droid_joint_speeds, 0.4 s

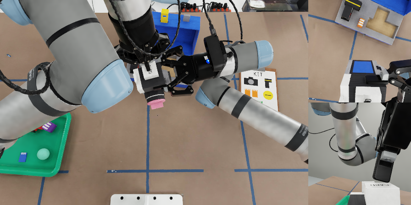R joints 44 -45 64 38 130 25, 443 -22 329, -20 98 -7, 96 21 17, 61. L joints -44 -156 -101 -56 -128 -73, 448 -7 384, -7 -16 -99, 21 -97 14, 0. Camera 186 -24 821, 35 0 -94, 0 -100 0

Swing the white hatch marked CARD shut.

[0.00, 0.00, 0.00, 0.00, 0.00, 0.00, 0.76, 0.26, 0.18, -0.60, 0.15, 0.73, -0.28, 0.66]
